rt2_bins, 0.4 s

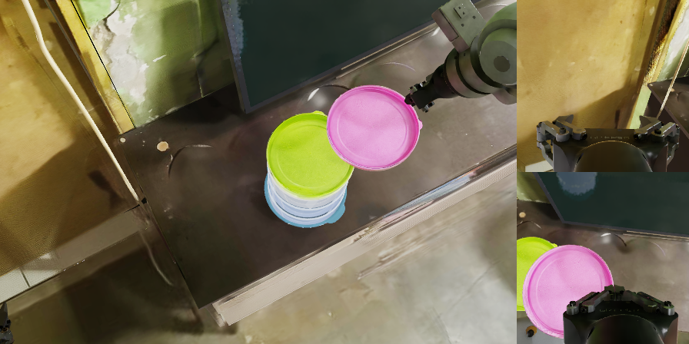R 418 -387 269, 35 3 -94, 17 -99 3, 2. L 419 346 228, 78 -21 -58, -26 -97 0, 102. Camera 108 32 1093, 34 -17 -92, -44 -90 0

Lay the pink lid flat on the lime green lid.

0 136 167 129 129 128 127 255 128 128 128 128 128 128 0
